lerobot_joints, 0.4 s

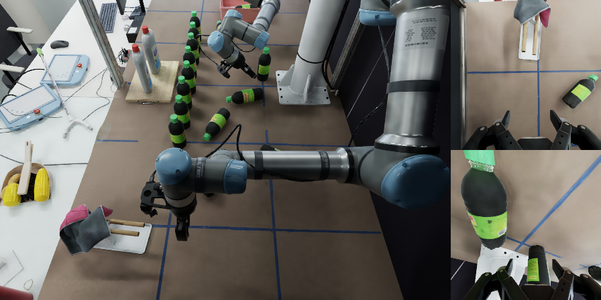R joints 25 -29 73 -129 132 23, 273 -7 88, -58 -27 -77, 48 -88 -5, 88. L joints -91 -91 -88 -93 -135 1, 505 852 214, 2 2 -100, -2 -100 -2, 88. Camera 381 1143 993, 2 -58 -81, -100 -2 0
{"right_j1.pos": 24.8, "right_j2.pos": -28.6, "right_j3.pos": 73.4, "right_j4.pos": -128.9, "right_j5.pos": 132.1, "right_j6.pos": 23.3, "right_grip.pos": 100, "left_j1.pos": -91.3, "left_j2.pos": -90.8, "left_j3.pos": -88.2, "left_j4.pos": -92.5, "left_j5.pos": -135.1, "left_j6.pos": 0.7, "left_grip.pos": 100}

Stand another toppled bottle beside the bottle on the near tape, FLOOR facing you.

{"right_j1.pos": 27.7, "right_j2.pos": -30.0, "right_j3.pos": 77.0, "right_j4.pos": -115.4, "right_j5.pos": 134.0, "right_j6.pos": 33.7, "right_grip.pos": 100, "left_j1.pos": -91.3, "left_j2.pos": -90.8, "left_j3.pos": -88.2, "left_j4.pos": -92.5, "left_j5.pos": -135.1, "left_j6.pos": 0.7, "left_grip.pos": 100}
